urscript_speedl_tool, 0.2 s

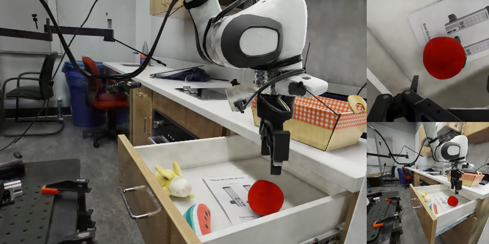R 211 238 507, 10 99 4, 9 -5 99, 88. Camera 207, 2 28 96, 100 -6 0

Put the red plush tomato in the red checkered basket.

speedl(in_tool([0.002, 0.001, 0.040, 0.00, 0.00, 0.00]), a=5)
rq_move(0)
